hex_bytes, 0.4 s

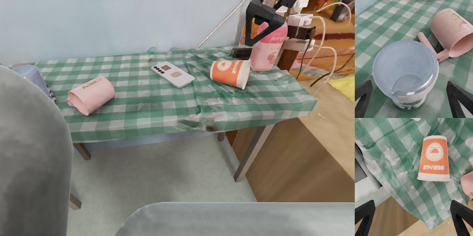R 170 141 405, -14 96 24, 44 -16 89, 89. L -419 257 379, 72 48 50, 57 0 -82, 88. Base. Camera 345, 0 72 69, 100 0 0

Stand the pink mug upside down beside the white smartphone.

800800800800800800023AC784D51588A5EE6F800F800800806
